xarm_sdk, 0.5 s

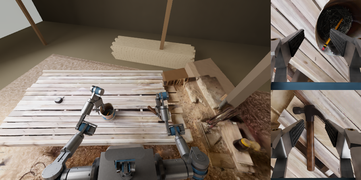R 522 -354 237, -1 -25 -97, -61 77 -19, 45. L 584 289 295, -2 3 -100, 71 -70 -4, 55. Camera -75 -33 1360, 66 -4 -75, -7 -100 0
right.set_servo_cartesian([521.9, -354.2, 237.3, -168.8, -9.4, -143.8])
right.set_gripper_position(408)
left.set_servo_cartesian([583.8, 289.3, 294.8, -177.9, -0.2, 45.1])
left.set_gripper_position(499)

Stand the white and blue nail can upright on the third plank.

right.set_servo_cartesian([521.8, -354.1, 237.1, -168.9, -9.4, -143.8])
right.set_gripper_position(429)
left.set_servo_cartesian([581.6, 289.7, 232.1, -177.7, -0.2, 45.2])
left.set_gripper_position(286)
